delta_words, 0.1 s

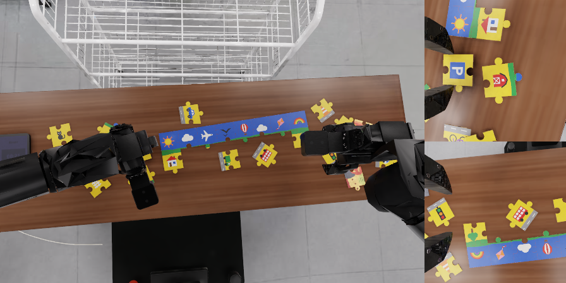R 357 789 76, -1 100 -1, -3 1 100, 61. L -117 866 91, -4 99 11, -94 0 -33, 50. Camera 929, 9 99 12, 100 -9 0

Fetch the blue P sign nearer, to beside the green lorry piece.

R right 0 tipaway 0 close 1 L up 2 away 1 tipaway 0 close 8
